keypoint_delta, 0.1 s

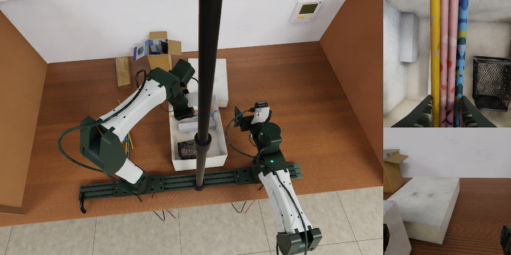R 213 702 450, -21 8 98, 98 5 20, 93. L -18 685 414, 33 94 10, 15 5 -99, 25. Camera 890, -1 89 46, 100 2 0

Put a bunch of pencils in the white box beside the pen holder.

R500500500 L508524501494500490499505478
